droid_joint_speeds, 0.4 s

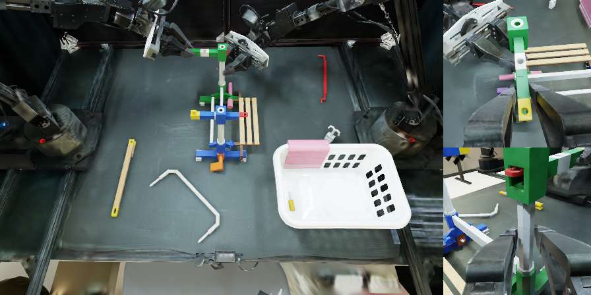R joints -45 39 5 91 89 -134, 157 11 138, -71 71 -1, 71 71 0, 14. L joints 40 -13 41 -75 34 96, 159 94 202, -2 -86 -51, -100 2 0, 11. Camera -399 -5 674, 50 2 -87, 1 -100 -2

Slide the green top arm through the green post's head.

[0.00, 0.00, -0.01, 0.00, 0.00, 0.00, 1.00, 0.00, 0.00, 0.00, 0.01, -0.01, -0.01, 1.00]
